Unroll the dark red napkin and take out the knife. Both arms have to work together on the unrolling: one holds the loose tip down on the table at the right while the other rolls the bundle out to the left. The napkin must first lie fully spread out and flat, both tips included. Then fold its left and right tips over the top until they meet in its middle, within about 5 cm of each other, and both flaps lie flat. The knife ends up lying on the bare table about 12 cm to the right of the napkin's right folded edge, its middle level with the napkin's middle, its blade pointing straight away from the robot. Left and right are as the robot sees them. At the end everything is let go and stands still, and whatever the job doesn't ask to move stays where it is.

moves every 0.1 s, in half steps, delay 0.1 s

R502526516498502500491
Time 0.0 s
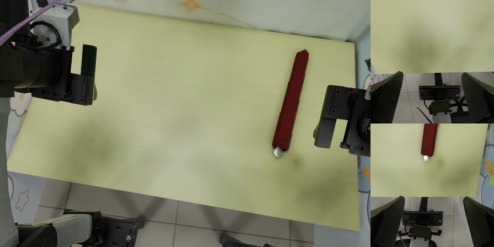C572 R576624286510587548599498483087 L448625310510588546598500479087

R505552530496504502491
R508572543494506503494
R506548542500506500500
R509546551504508498500
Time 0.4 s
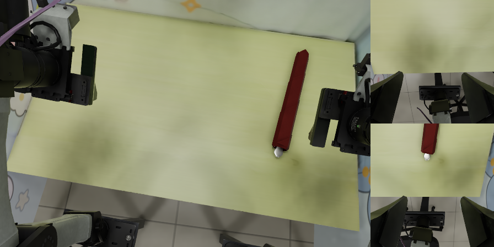C572 R576633288508590543598500482079 L448625310510588546598500479087

R512552555504510498500
R514568557500510500500
R513554549500510498500
R513554551502510498500
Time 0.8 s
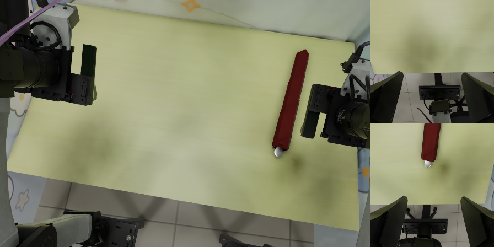C572 R577642293508591540598500480079 L448625310510588546598500479087

R511554553502510498500
R512568557500510498500
R509556547500508498500
R509558547500510498500
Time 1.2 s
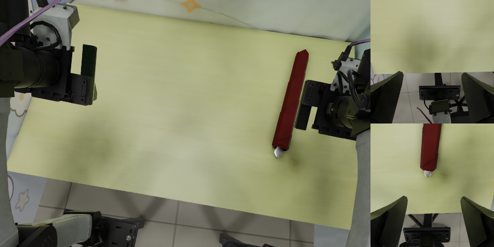C572 R578652299508592538597501477079 L448625310510588546598500479087

R511556549500510498500
R512570557498510498500
R508560543498508498500
R508562543498510498500
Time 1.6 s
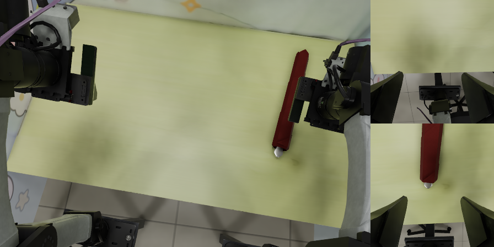C572 R579662306509593535597501474079 L448625310510588546598500479087

R509560545500510498500
R511568551498510500500
R506562542498508500500
R506554536498508498500
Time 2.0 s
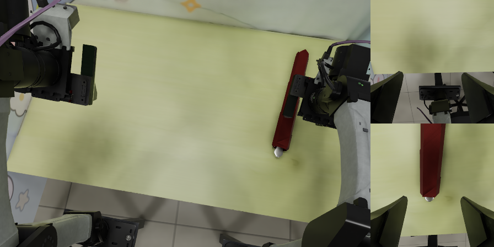C572 R580672311509594533596501471079 L448625310510588546598500479087

R505542534500508498500
R505540532498508498500
R505538528498506498500
R505528526500506498500
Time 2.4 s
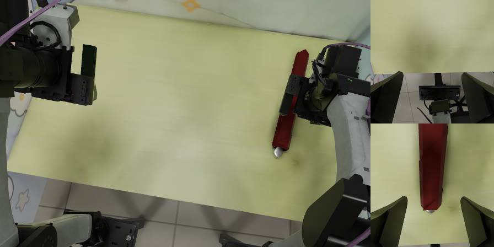C572 R581679315509595531595501469079 L448625310510588546598500479087

R505518526502506496500
R505514526502506496500
R502514524
R502514524
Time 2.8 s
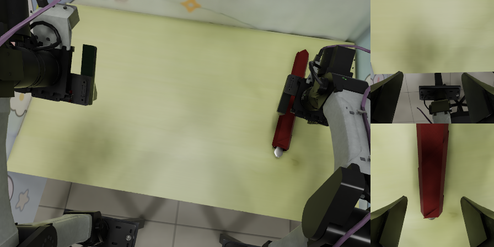C572 R581683316509595529595501467079 L448625310510588546598500479087

R505510526
R504506524
R504502520
R504498518
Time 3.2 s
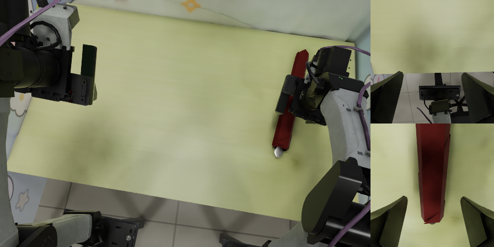C572 R581686317509595529594501467079 L448625310510588546598500479087

R504496516
R504496516
R504496516
R503496514
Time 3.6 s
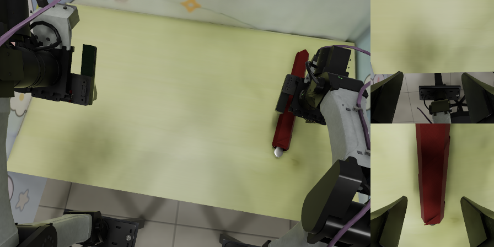C572 R581686318510595529594501467079 L448625310510588546598500479087

R503498510
R502498504
hold
hold
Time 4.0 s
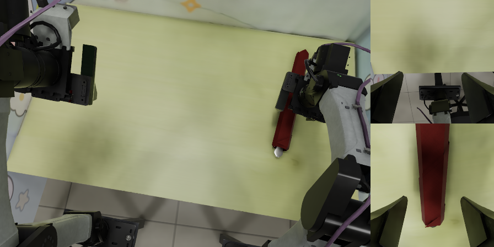C572 R582685320511595530594500466079 L448625310510588546598500479087

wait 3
R498520502
R498534504
R498544504
R498548500
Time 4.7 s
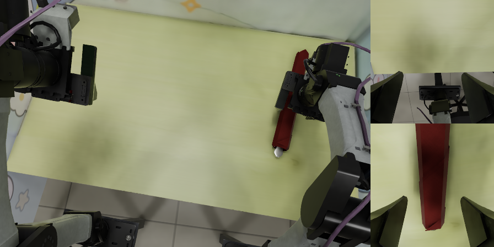C572 R582687321511594531594500466079 L448625310510588546598500479087

R495540492
R495536490
R495532488
R495536486
